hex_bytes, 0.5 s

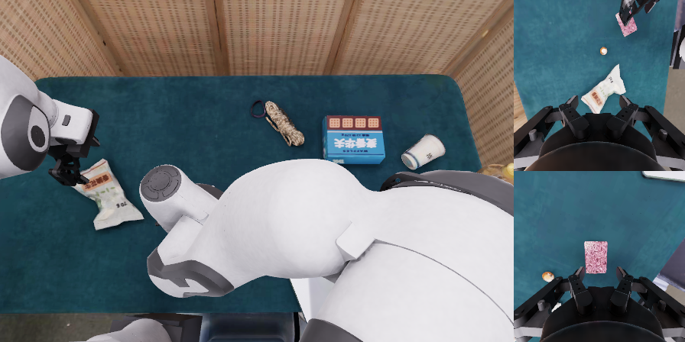R -171 812 155, -2 100 -7, 41 -6 -91, 66. L -393 666 296, 2 100 0, -8 0 -100, 85. Camera 868, -2 93 38, 100 2 0

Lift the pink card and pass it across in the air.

7FC7FC7FE800800800393800800800800800800006
